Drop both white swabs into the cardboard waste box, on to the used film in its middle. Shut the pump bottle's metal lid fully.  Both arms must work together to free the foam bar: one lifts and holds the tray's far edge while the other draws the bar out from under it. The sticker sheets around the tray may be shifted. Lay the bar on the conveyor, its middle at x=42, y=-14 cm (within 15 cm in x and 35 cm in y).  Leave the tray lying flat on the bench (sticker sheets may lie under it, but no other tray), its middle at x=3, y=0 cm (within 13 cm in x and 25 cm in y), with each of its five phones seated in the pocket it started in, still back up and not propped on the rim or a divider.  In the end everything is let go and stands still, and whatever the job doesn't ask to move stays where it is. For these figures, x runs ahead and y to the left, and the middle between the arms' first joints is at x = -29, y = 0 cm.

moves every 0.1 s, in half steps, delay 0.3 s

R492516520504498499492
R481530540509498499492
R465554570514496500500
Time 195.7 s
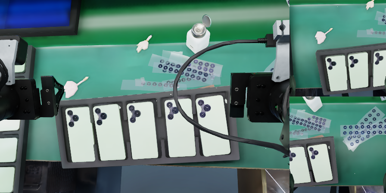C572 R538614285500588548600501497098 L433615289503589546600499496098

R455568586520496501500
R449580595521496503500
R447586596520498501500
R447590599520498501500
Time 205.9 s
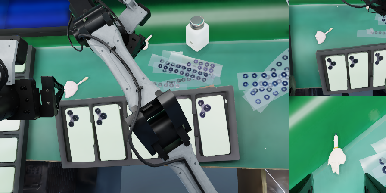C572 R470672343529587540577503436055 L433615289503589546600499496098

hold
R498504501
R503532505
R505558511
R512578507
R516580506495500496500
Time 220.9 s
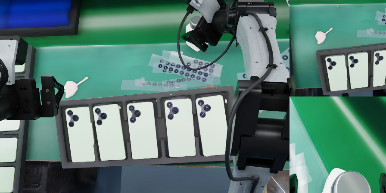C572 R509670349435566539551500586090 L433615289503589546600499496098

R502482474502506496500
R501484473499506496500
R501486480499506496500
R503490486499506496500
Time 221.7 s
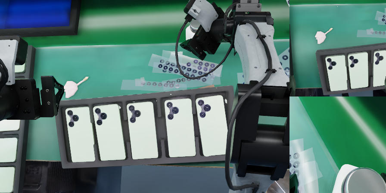C572 R508671345436566538552501586090 L433615289503589546600499496098

R505492494
R504494499
R503498501
hold
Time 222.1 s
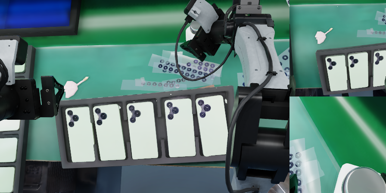C572 R508670343437567539553501585090 L433615289503589546600499496098

hold
hold
hold
R502498503500498500496
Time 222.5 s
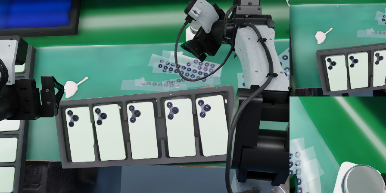C572 R509670343437567539554501584090 L433615289503589546600499496098

R507500507
R510500510500498500486
R513498515502500499488
R516500520503498501484
R517504522500498500489
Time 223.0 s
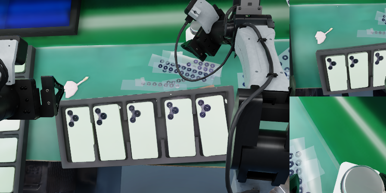C572 R509670343437568539554502584080 L433615289503589546600499496098

R516508523500498500484
R519520521500498500488
R517526515498498501475
R515526511497498502480
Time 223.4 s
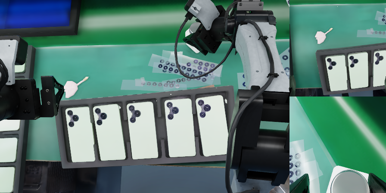C572 R509667345438567540554499584059 L433615289503589546600499496098

R513526508496498501491
R510526508
R510526508
R510526508
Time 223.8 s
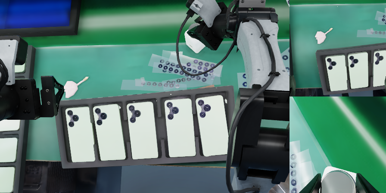C572 R510667346438567541554499584038 L433615289503589546600499496098

R509524506496498501506
R508520504
R506518498
R507516495
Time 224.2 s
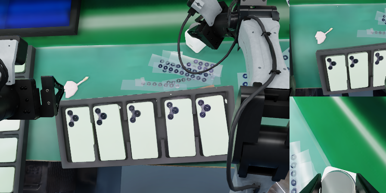C572 R510667347436566539553501585038 L433615289503589546600499496098

R506518491
R507518488
R505520487
R506522484
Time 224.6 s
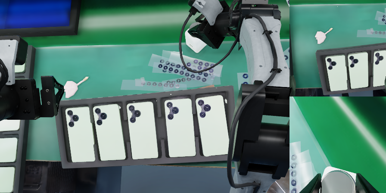C572 R510667347435566539553501585038 L433615289503589546600499496098

R506526484
R506528484497502495500
R506528484495502493500
R506528484495502493500
R504528485495502493500
R504528485494502492500
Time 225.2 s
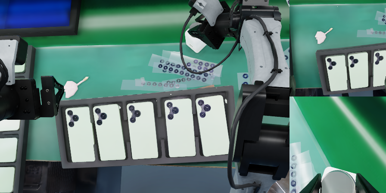C572 R510667347434564540552501585038 L433615289503589546600499496098

R506528484493502493500
R507528486493502493500
R504528485493502493500
R505526487493502493500
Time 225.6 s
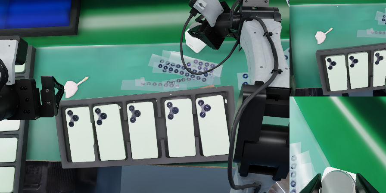C572 R510667347434564540552500585038 L433615289503589546600499496098

R504518492493502493517
R504510499494502495517
R504512499495502496510
R505510504
R502506503
R499504503
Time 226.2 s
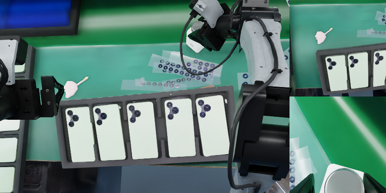C572 R512670346437567539553501585054 L433615289503589546600499496098

hold
hold
R499502503499500503477
R499500503501500502477
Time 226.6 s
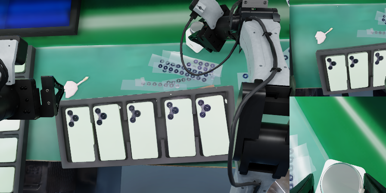C572 R512671346438568539553501585054 L433615289503589546600499496098

R497502499498500501489
R499504498498500501492
R499504498498500501492
R499504498498500501492
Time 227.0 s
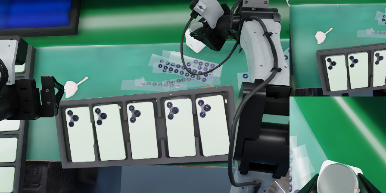C572 R512670346437567539553500585040 L433615289503589546600499496098

R499504498
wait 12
R500496500
R500490500
R501488497
R501482497
R501482494
R500482490
R500484486
R500486483
R501488480
R499492481
R499494481
R500498483
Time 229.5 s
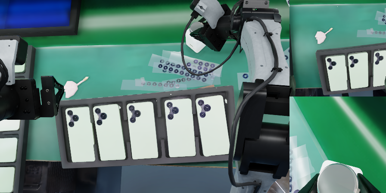C572 R512670346437566540553500585040 L433615289503589546600499496098

R500500483
R500502483
R500502483
R502504484
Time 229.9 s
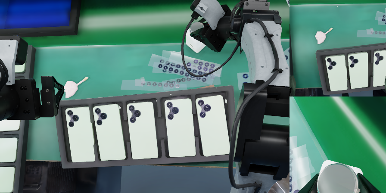C572 R512670346436566540553499585040 L433615289503589546600499496098

R503504483495502496490
R503502483495502496490
R503502483497502495490
R503502483495502496490
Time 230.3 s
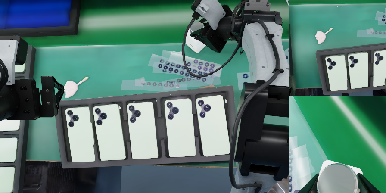C572 R512670346436565540553499585040 L433615289503589546600499496098

R503504483495502496490
R504502485495502496490
R504494488495502496490
R503484491495502496490
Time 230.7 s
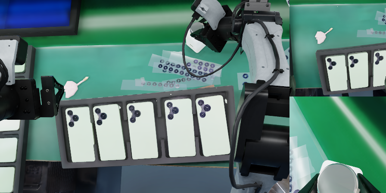C572 R512670346436565541553499585040 L433615289503589546600499496098

R504474488497502495490
R504466488
R503466491
R504466492
R504466495
R504466495
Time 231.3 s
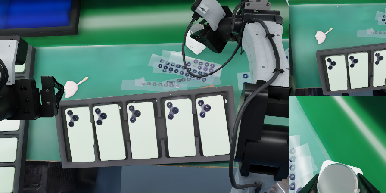C572 R512670345436566539553501585040 L433615289503589546600499496098

R504466495
R504466495
R503466501505502497490
R503466501505502497490
R502466503508502497490
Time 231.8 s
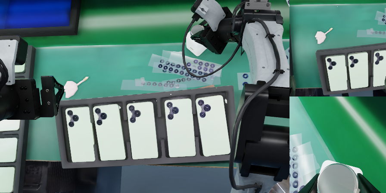C572 R512670344436567538553503585040 L433615289503589546600499496098

R500466507509500499490
R497470507508500502490
R495472506508498504490
R495480506505498504490
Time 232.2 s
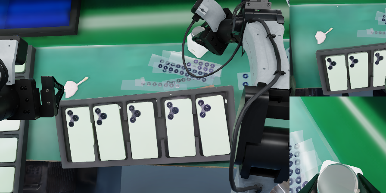C572 R513670343439570537554503584040 L433615289503589546600499496098

R495486506505498504490
R496488505505498504490
R495488503505498504490
R496490505
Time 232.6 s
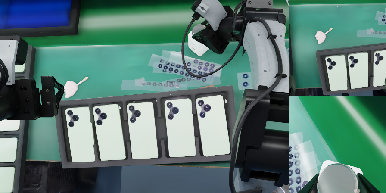C572 R513668343439569538554501584040 L433615289503589546600499496098

R497494502
hold
hold
hold
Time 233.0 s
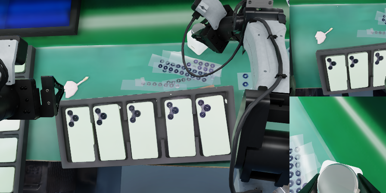C572 R513667343438568539554501584040 L433615289503589546600499496098

hold
R501506502
R501512504
R499518503
R500524500
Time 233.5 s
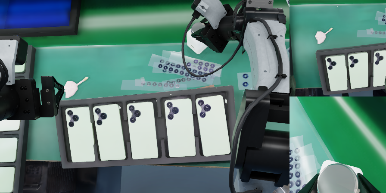C572 R513667344437567539554500584039 L433615289503589546600499496098

R501530497
R500534493493500500490
R499538491491500501490
R499542491491500501490
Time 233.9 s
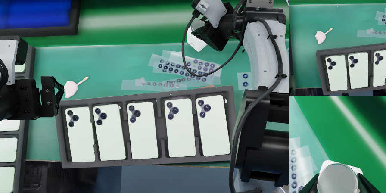C572 R513666345438566542554497584039 L433615289503589546600499496098

R499542488490500500490
R499542488488500501490
R499542488488500501490
R499542488488500501490
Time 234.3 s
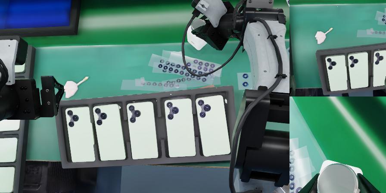C572 R513666346438566542554496584039 L433615289503589546600499496098

R499542488488500501490
R499540488490500500490
R500536493491500501490
R499528496493500500490
R499514498
hold
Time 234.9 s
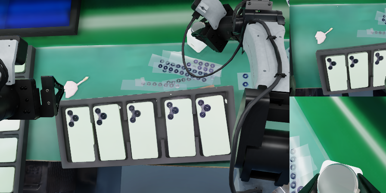C572 R513669344437567540554499584039 L433615289503589546600499496098

hold
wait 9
R500502500500500500514
R502502499500500500507
hold
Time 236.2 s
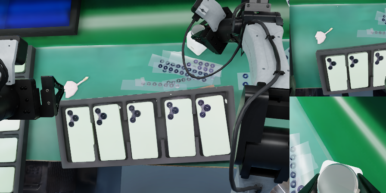C572 R513670344437567539554500584039 L433615289503589546600499496098

hold
hold
hold
hold
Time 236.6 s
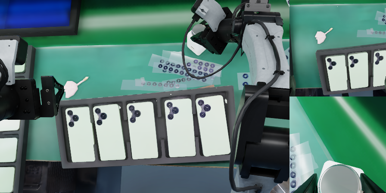C572 R513671344437567539553501584046 L433615289503589546600499496098

R500502500500500500540
R500502500500500500540
R500502500500500500523
R500502500500500500505
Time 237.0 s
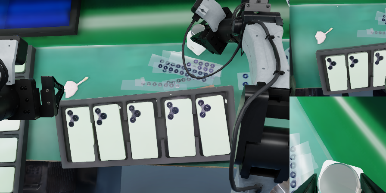C572 R513671344437567539553501584068 L433615289503589546600499496098

hold
hold
hold
hold
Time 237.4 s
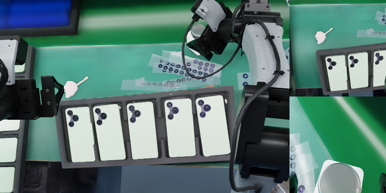C572 R513671344437567539553501584090 L433615289503589546600499496098

R500486500
R500472500
R501458502
R503442508
R498422516511500498500
R494408516513500498500
R466398506513498498500
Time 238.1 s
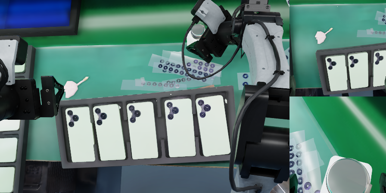C572 R512671342437569535553506584090 L433615289503589546600499496098

R438388498515496497500
R399404487514486493460
R377428480513478491460
R363462473509470489462
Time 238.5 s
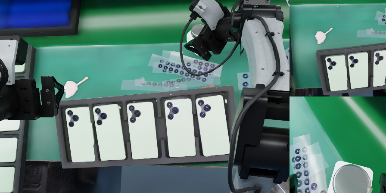C572 R508666341436569533552507585090 L433615289503589546600499496098

R359484468507466488480
R359492470508464487491
R357504474510464486500
R357518474509462484500
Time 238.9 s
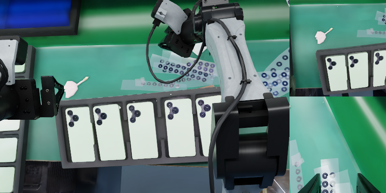C572 R483662334433571521535506593031 L433615289503589546600499496098

R357522471508462483500
R359518475510460486500
R362514478513462487500
R379510486515466490500
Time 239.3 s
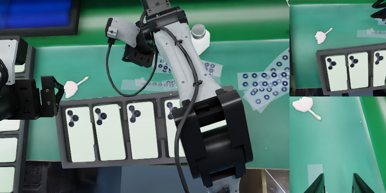C572 R457667326435576504513506599031 L433615289503589546600499496098

R396506489514470493500
R427498499514478495500
R448494506515484497500
R475486512513492498500
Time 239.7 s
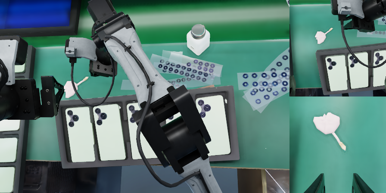C572 R435673319440580490492506599031 L433615289503589546600499496098

R489482515512496499500
R497482514510498500500
R499482513510498500500
R499484513510498500500
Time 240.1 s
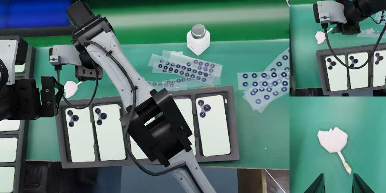C572 R428674318442581488486505599031 L433615289503589546600499496098

R499484513510500500500
R500486510507500500500
R500488507
R497488507
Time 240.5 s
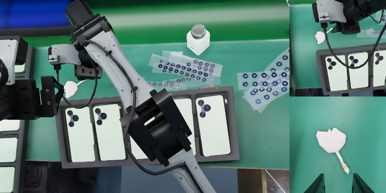C572 R428674319443581489486503599031 L433615289503589546600499496098

R498494501
hold
hold
hold
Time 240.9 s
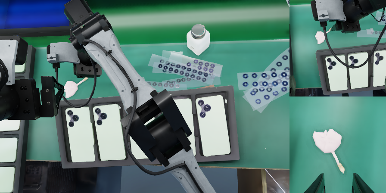C572 R428672320442581492486500599031 L433615289503589546600499496098

R491528494
R482554491
R477578484496498498500
R480582477493498497500
R485576481493500497500
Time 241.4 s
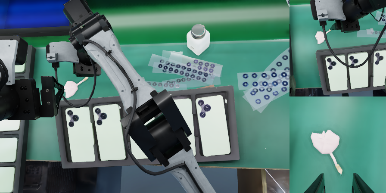C572 R426674321441581493485497599031 L433615289503589546600499496098

R495576482489502495500
R499568484489504495500
R498562487492504496500
R500548486492504496500
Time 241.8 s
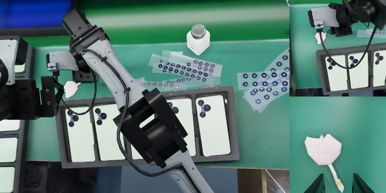C572 R423683319441580492482496598031 L433615289503589546600499496098

R503538486492504496500
R505530487492504496500
R507528488492504496500
R506524491492504496500
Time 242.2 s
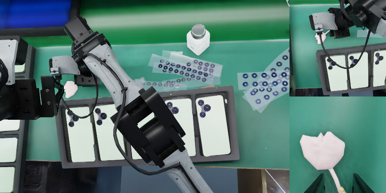C572 R422687319441581492483497598031 L433615289503589546600499496098

R504524492493504497500
R504520492493502497500
R503516493
R501508494
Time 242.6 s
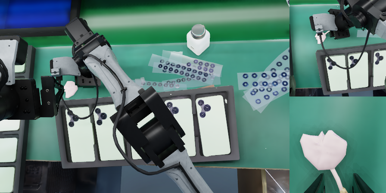C572 R422689318442581492484498599031 L433615289503589546600499496098

R502508496
R502508496
R502506496
R501506497
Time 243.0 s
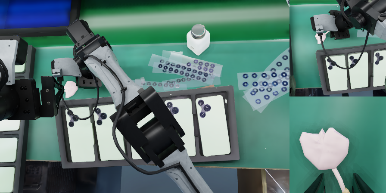C572 R422690318442581491484499599031 L433615289503589546600499496098

R501506497
R501506497
R499506498
R499506498
R501506497500500500470
R500504500500500500470
R503506501501500497491
R502506503
R503506505
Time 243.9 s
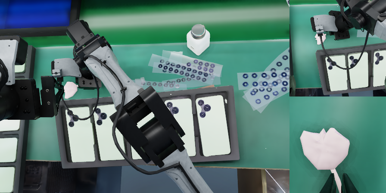C572 R422690317441580490484501599000 L433615289503589546600499496098

R503506505
R512478511
R522452514
R545414523504512499500
R559378533512522504500
